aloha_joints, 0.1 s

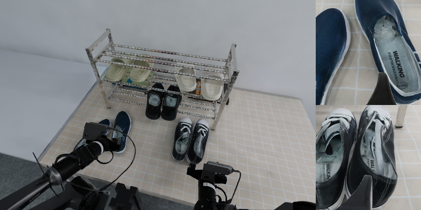R joints 78 86 -22 94 -63 -37, 233 -137 114, 91 -1 -42, 1 -100 4, 83. L joints -19 43 -19 33 30 -44, 222 290 127, 71 5 -71, 6 -100 -2, 54. Camera -96 -20 789, 65 18 -74, 27 -96 0
[-0.333, 0.745, -0.328, 0.576, 0.519, -0.769, 0.54, 1.363, 1.493, -0.376, 1.642, -1.107, -0.640, 0.83]

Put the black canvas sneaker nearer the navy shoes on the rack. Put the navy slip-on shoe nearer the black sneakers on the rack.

[-0.393, 0.867, -0.400, 0.631, 0.554, -0.942, 0.42, 1.398, 1.662, -0.526, 1.670, -1.138, -0.628, 0.83]
